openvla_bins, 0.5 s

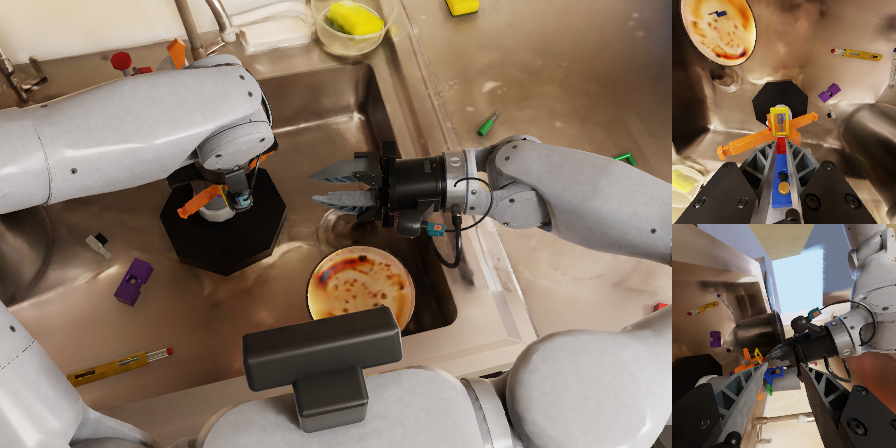R -20 -45 870, -100 2 4, -4 -59 -81, 37. L -157 -68 945, -15 18 97, -91 36 -21, 9. Camera 1115, 0 -44 -90

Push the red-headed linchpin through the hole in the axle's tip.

128 128 128 128 128 128 111 128 129 131 128 128 128 0
